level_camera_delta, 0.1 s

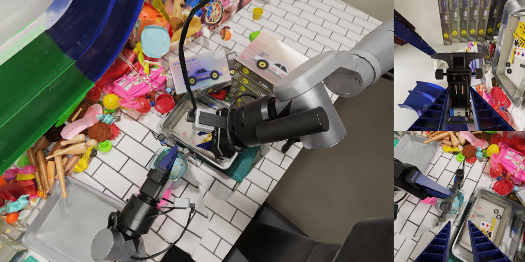R 11 506 159, -65 76 5, 8 0 100, 31. L -57 558 141, 51 0 86, 0 100 0, 36. Camera 771, 1 94 34, 100 -1 0

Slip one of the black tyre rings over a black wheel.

R517505519499507497501 L500500500500500500464
